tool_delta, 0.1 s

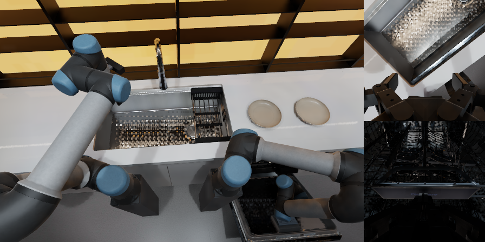R 617 1282 398, -7 50 86, 100 0 8, 1. L -310 711 510, -3 100 -1, 81 1 -59, 85. Camera 1027, 0 87 48, 100 0 0

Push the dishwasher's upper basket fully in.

R505499510500500500499
